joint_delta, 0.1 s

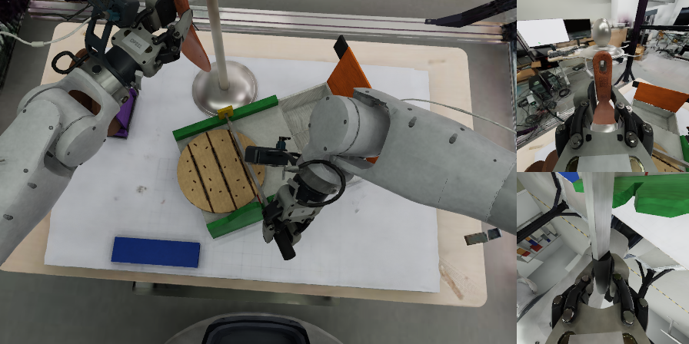R joints 15 -74 -34 -82 70 19 68, 318 25 168, -50 40 -77, 21 -80 -56, 13. L joints 52 -42 -51 -92 30 -8 -6, 620 187 345, 82 -58 2, -58 -82 -1, 25. Camera 192 37 906, 31 2 -95, 8 -100 0

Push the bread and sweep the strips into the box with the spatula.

R500500500500500500500487 L512515493486493501504475
